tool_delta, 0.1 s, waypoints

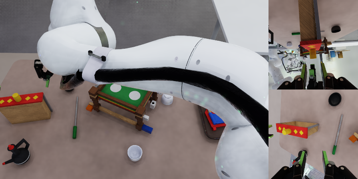R -269 528 452, -42 91 -3, 88 41 22, 42. L -483 560 438, 88 46 12, -13 -3 99, 36. Camera 743, 0 78 63, 100 0 0

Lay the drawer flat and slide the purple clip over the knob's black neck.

R502513490500499505501 L496500495503503504501
